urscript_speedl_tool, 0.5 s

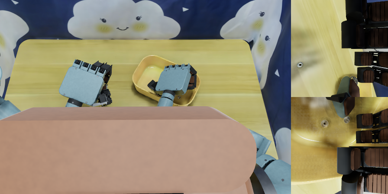R 140 826 460, 42 90 -7, -61 22 -76, 19, tips -72 -80 102, -72 -107 109, -50 -117 107, -14 -82 62, 5 -92 54. L -124 705 402, 10 95 29, -2 -29 96, 8, tips -70 85 97, -68 105 103, -43 108 97, -12 82 60, 8 91 52. Camera 846, 1 90 44, 100 -1 0

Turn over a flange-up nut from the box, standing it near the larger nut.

speedl(in_tool([-0.002, -0.006, -0.005, 0.01, 0.00, 0.00]), a=5) # right
rq_move(221) # right
set_thumb([0.000, 0.000, 0.000]) # right
set_index([0.000, 0.000, 0.000]) # right
set_middle([0.000, 0.000, 0.000]) # right
set_ring([0.000, 0.000, 0.000]) # right
set_little([0.000, 0.000, 0.000]) # right
speedl(in_tool([0.033, -0.034, 0.017, 0.06, 0.17, 0.03]), a=5) # left
rq_move(243) # left
set_thumb([0.000, 0.000, 0.000]) # left
set_index([0.000, 0.000, 0.000]) # left
set_middle([0.000, 0.000, 0.000]) # left
set_ring([0.000, 0.000, 0.000]) # left
set_little([0.000, 0.000, 0.000]) # left
